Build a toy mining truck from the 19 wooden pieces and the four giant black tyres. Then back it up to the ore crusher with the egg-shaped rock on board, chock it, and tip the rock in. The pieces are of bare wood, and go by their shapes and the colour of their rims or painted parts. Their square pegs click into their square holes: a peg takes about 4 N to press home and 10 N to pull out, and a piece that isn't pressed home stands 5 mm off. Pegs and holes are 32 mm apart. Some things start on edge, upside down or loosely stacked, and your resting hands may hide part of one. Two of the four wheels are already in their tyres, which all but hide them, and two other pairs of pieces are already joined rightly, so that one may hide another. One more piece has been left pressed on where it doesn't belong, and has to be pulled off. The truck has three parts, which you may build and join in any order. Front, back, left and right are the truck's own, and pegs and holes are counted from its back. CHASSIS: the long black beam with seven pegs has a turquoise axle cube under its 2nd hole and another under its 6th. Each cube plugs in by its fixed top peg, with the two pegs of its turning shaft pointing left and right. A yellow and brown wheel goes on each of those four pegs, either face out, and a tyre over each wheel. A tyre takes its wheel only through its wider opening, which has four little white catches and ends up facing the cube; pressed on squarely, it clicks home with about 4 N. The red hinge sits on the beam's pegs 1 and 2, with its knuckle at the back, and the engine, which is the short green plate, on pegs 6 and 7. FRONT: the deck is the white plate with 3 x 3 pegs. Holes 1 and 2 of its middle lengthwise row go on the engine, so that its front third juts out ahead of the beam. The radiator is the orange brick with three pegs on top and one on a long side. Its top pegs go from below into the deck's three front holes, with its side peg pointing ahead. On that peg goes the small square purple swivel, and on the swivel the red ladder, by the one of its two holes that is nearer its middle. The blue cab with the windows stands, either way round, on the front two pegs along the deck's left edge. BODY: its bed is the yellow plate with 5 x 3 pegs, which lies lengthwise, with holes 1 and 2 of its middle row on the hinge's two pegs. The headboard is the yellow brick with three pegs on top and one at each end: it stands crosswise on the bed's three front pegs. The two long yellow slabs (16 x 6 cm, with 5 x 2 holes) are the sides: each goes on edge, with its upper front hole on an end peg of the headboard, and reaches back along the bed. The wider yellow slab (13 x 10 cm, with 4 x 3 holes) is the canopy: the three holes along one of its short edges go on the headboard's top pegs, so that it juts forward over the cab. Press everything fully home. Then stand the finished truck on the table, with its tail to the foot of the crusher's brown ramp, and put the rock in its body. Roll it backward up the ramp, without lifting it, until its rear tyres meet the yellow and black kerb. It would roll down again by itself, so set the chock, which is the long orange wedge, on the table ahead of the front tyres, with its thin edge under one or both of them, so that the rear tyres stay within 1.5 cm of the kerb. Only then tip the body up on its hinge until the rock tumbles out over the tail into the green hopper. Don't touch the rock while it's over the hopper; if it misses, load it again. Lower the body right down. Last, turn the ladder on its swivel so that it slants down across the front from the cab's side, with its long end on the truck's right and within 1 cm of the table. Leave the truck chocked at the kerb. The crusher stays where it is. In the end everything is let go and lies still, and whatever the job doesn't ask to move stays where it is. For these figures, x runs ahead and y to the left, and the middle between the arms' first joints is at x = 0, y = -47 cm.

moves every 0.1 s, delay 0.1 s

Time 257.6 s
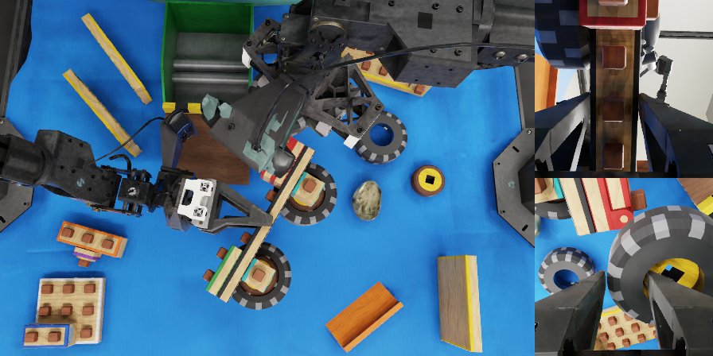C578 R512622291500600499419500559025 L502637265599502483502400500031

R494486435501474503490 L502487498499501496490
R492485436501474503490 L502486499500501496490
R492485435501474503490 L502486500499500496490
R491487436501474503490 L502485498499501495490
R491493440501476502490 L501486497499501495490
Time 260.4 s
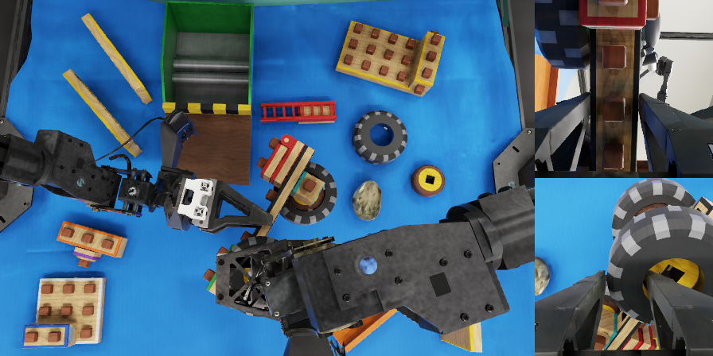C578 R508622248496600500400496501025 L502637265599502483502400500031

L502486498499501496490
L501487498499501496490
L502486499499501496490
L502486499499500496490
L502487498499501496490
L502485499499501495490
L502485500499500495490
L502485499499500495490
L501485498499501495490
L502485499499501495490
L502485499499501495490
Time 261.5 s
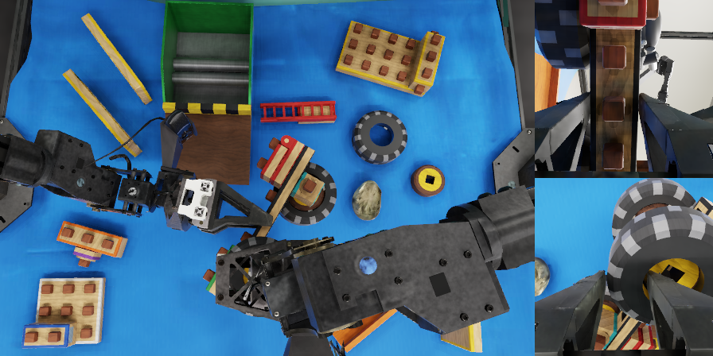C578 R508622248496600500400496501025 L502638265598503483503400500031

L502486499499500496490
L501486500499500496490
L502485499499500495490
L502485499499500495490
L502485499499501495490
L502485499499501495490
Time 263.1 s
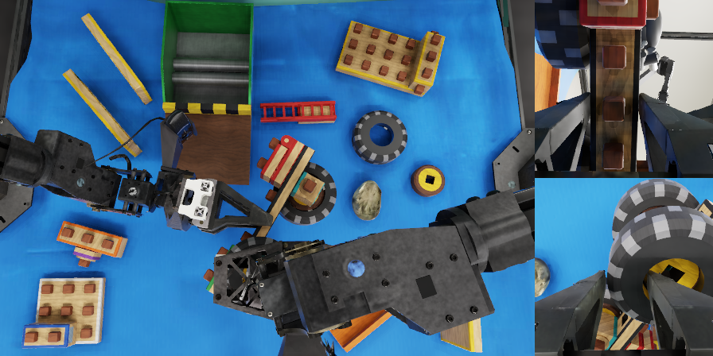C578 R507625248499600501400499501025 L502638266599503483503400500031

R498507501 L502485498500501495490
R499505501 L502486499499501495490
R499504499 L502484499499501495490
R499503501 L502485499499500495490
R499502501 L502485500499500495490
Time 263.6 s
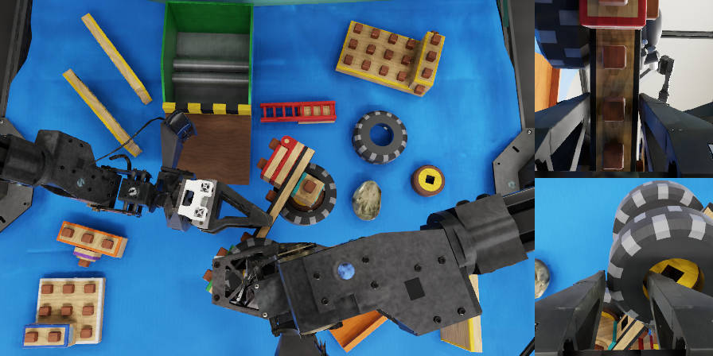C578 R507626248500600501400500500025 L502638265599503483503400499031

R500507501 L502484498499501495490
R502512501 L502485498499501495490
R503516501500500501490 L501484498499501495490
R504517502 L502483500498500495490
R504513502 L502482500498500494490
R504510502 L501480499497500493490
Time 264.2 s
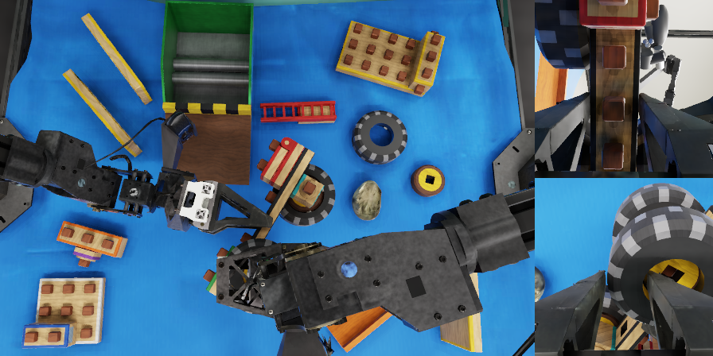C578 R507630248497600500400497500025 L501640265598505483505400498031

R503509501 L502478499497500493490
R503507502 L502478499498501493490
R502496501 L502476499497501492490
R500487501 L502477499497500493490
R499487500 L502477499498500493490
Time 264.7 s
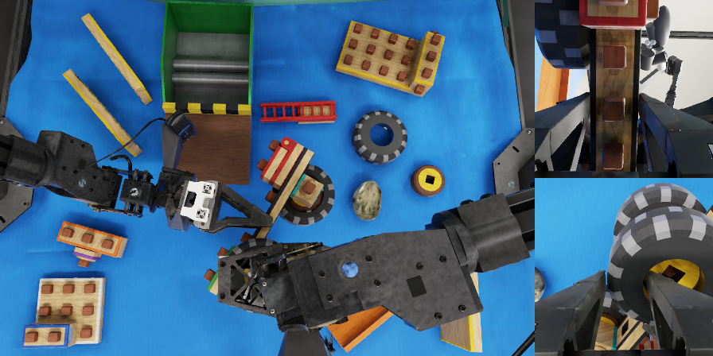C578 R508629248498600501400498500025 L502639266599505483505400499031

R499491500 L501478497499501493490
R498493499 L501481498499501494490
R498494499 L501481498499501494490
R498495499 L501482498499501494490
R498495500 L501481498499501494490
R498495499 L501482498499501494490
R498495499 L501482498499501494490
R498496500 L501481499499501495490
R498496500 L501482498499501495490
R498495500 L500483498499501495490
R498496500 L501482498499501494490
R498496499 L500483497499501495490
R498495500 L501482498499501495490
R498495499 L501482499499501495490
R498496499499501502516 L501482499499501494490
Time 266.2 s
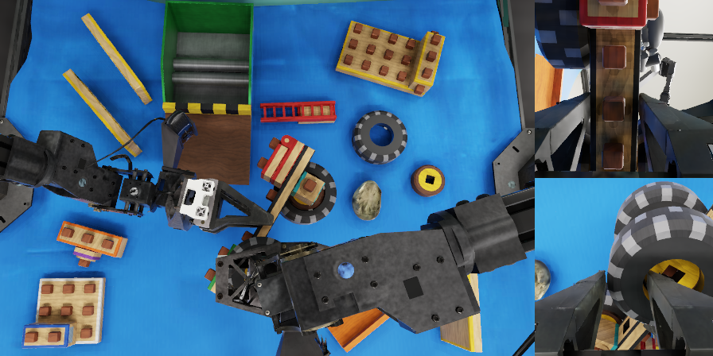C578 R508628248500600502400500500025 L502639266599503484503400500031

R499496499499500502516 L501482498499501494490
R498495500500500502511 L501481498499501494490
R499495500 L500483498499501495490
R500495500 L501482498499501495490
R500496500 L501483500499500495490
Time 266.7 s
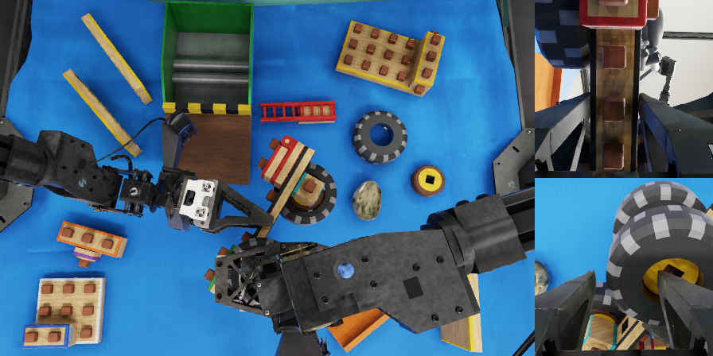C578 R507628248499600502400499500039 L502639266599503483503400499031

R500496500 L501482499499500495490
R499479500 L501482498499501495490
R500461500 L501482499499501494490
R504454504499506502500 L500482499499501494490
R509458511499513502500 L501481499499500494490
R517470523499525502500 L501482499499500495490
R524480534499535503500 L501483498499501495490
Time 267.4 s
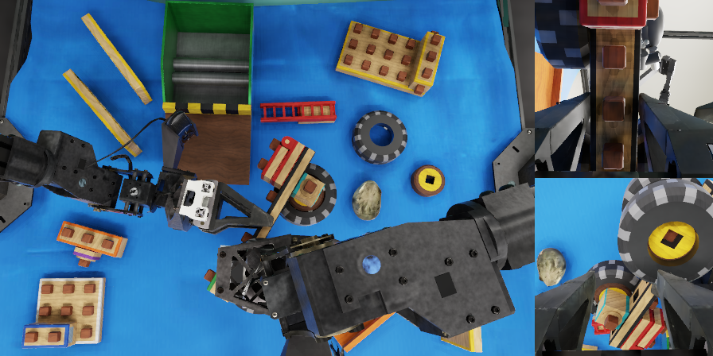C578 R512614253500600502402500522039 L502638266599503483503400500031

R530489540498540503500 L501482499499501495490
R532494540498541502500 L501482499499501495490
R532496540499541501500 L501482498499501495490
R532498539499540500500 L501481499499500494490
R532498538499540501500 L501481499499500494490
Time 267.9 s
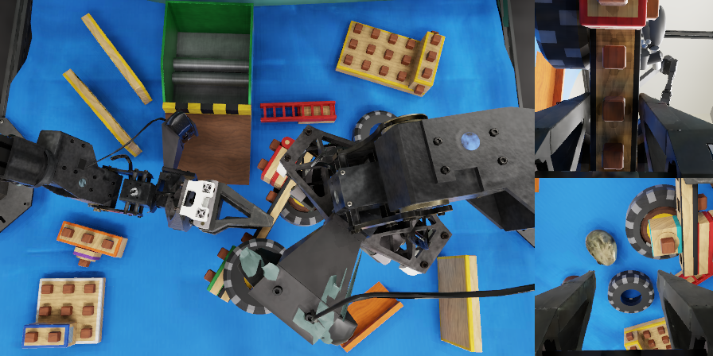C578 R524613268500600501431499572039 L502639265598504483504400499031

R532498540499541501500 L500482500499500494490
R531499539500541501500 L501481500499500494490
R532499538499540501500 L501482499499501495490
R530502537500540501500 L501481499499501494490
R529504536500541500500 L501482499499500494490
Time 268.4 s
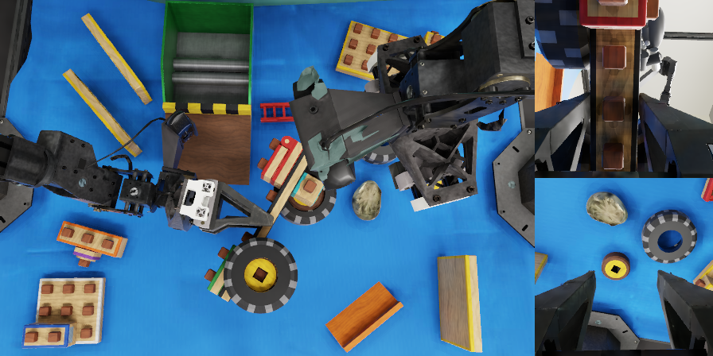C578 R538612285499600500489500599039 L502639265598504483504400499031

R525516532500535500500 L501482498499501495490
R522525529500530500500 L501481498499501494490
R515542518500518500500 L501481499499500494490
R508555510500507500500 L501482499499500495490
R503563503 L501481498499501494490
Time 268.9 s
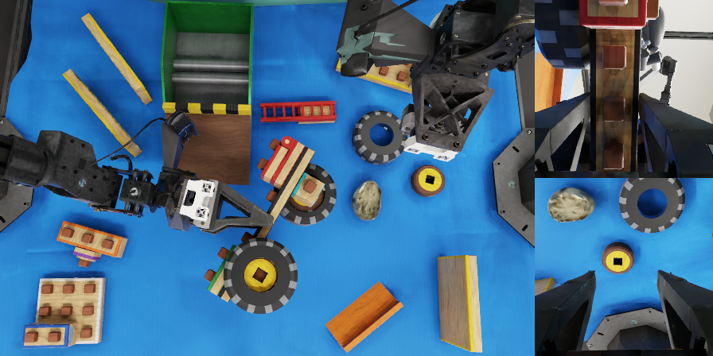C578 R546625296499600500528500596039 L502639266599504483504400499031

R501566502 L501482499499501494490
R501568501 L501482499499501494490
R501566501 L501481498499501494490
R502558501 L501481499499500494490
R502548501 L501481498498501494490
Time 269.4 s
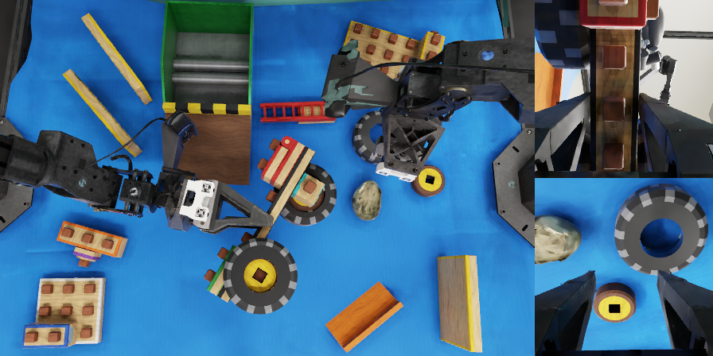C578 R546653296499600500528500596039 L502638265599503483503400499031

R501529501 L501482499499501495490
R502515501 L501482499499500495490
R502506501 L501483499499500495490
R502504501 L501482500499500494490
R503505501 L501482499499501494490
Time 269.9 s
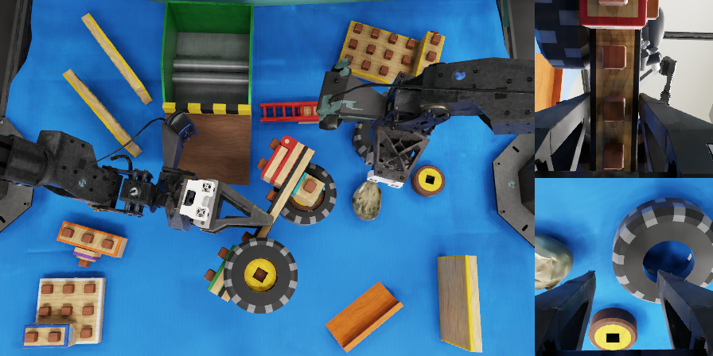C578 R546658296499600500528500596039 L502638265599503483503400499031

R503504501 L501481498499501494490
R503504501 L501482499499500495490
R502503501 L501482498499501495490
R502502500 L501482499499501495490
R502502501 L500482499499501494490
R502503501 L500483499499500495490
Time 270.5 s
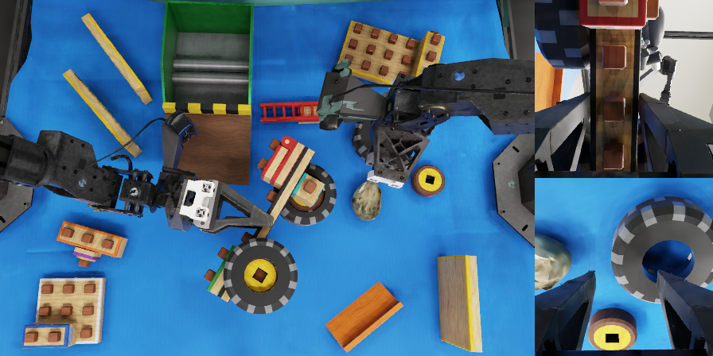C578 R546658296499600500528500596039 L502639265598504483504400499031

R501502501 L501481499499500494490
R501502501 L501481500499500494490
R501502500 L501482499499501495490
R502502500 L501483499499501495490
R501502501 L501482499499501495490
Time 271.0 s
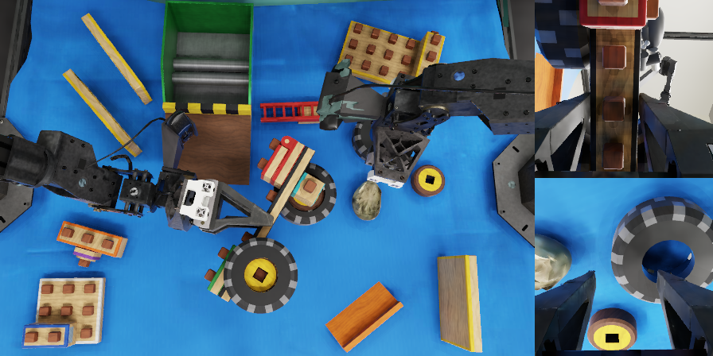C578 R546658296499600500528500596039 L502639265598504483504400499031

R501502500 L500482499499500495490
R502503500 L501481499499500494490
R501502501 L501481499498500494490
R502503500 L502481498499501494490
R502508500 L501481498499501494490
